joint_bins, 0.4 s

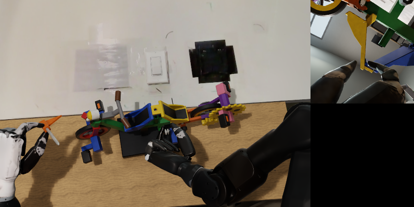R joints -97 -33 115 -42 -99 -5 57, 422 -51 195, 99 -2 -14, -5 87 -50, 17, tips 14 90 168, 13 126 188, 6 91 124, -8 97 116, -31 110 118. L joints -16 59 -20 -33 6 18 26, 414 227 304, 60 -76 -23, 58 22 78, 13, tips -11 101 161, -12 141 168, -3 110 116, 11 112 111, 35 114 109. Camera 139 15 1118, 35 -4 -94, -12 -99 0

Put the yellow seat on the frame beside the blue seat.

129 131 127 119 133 129 140 62 128 128 128 128 128 128 128 128 128 128 128 128 128 128 128 123 133 125 130 136 126 125 0 128 128 128 128 128 128 128 128 128 128 128 128 128 128 128
